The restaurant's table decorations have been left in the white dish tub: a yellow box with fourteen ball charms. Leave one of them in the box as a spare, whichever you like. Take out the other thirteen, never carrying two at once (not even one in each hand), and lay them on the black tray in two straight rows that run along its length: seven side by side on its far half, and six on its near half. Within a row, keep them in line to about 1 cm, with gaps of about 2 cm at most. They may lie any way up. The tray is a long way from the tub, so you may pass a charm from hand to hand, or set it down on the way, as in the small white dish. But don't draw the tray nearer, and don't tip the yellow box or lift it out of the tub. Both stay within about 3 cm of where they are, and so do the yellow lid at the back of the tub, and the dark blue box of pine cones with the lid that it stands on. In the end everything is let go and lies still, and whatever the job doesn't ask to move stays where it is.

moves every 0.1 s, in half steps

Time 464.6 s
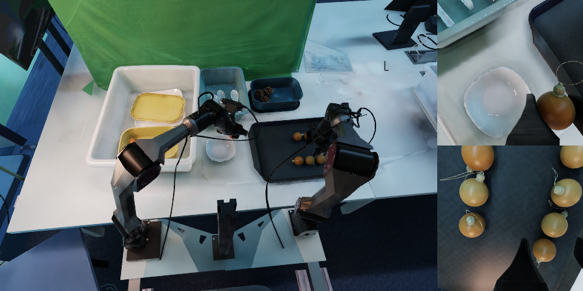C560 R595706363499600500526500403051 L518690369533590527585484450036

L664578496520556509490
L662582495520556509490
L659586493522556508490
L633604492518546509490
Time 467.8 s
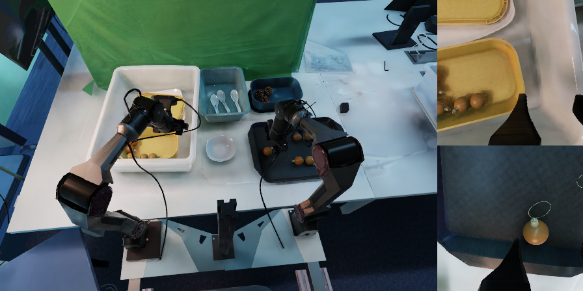C560 R554708368499600499526499403065 L458677365512594532599492486051

R477496508 L473504485494494501500
R495494505 L489504486494498499500
R499494504 L492504487
R499494504 L494504487
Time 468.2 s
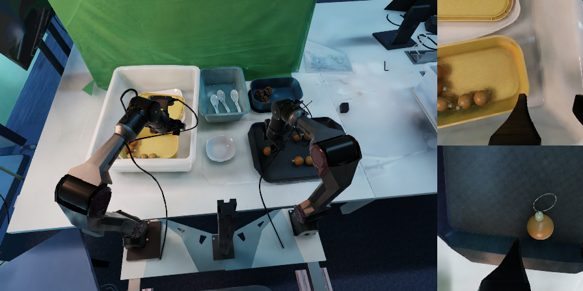C560 R553708369499600499525499403065 L457677364512594531599492487051

R499494504 L494504487
R500496502 L496502489
L497502492
hold
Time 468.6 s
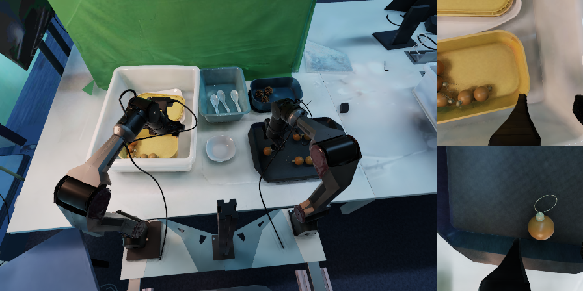C560 R553708369500600500525500403065 L456677363512595530599491488051

hold
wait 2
R496516501 L479510506501506508500
R494534501 L455518512501510516500
R494562501 L411538525502522530500
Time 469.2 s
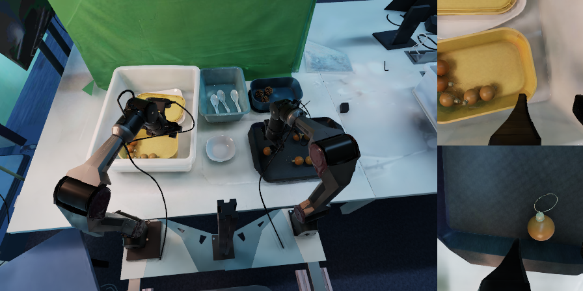C560 R552710369501600498526498403065 L452679363509596528599495485051

R496586503 L375554537504530542500
R498578502502502502491 L356572545505538550500
R498558502502502502491 L352586548504540554500
R498532502504500501466 L360598546504542554500
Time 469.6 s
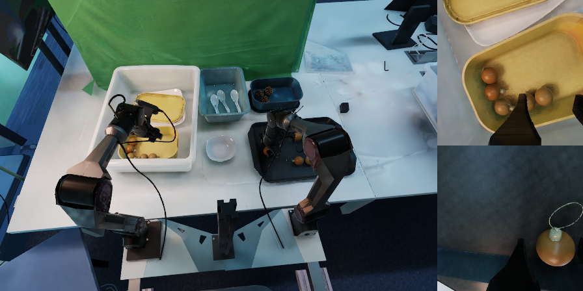C560 R552721369501600499525499403051 L429691368490595529592520466051

R498516500502500502470 L368606547504542554500
R500508498502500502484 L399592539506532542500
R500508498500500502492 L429574533505524528500
R504484499500500502492 L464542523505514513500
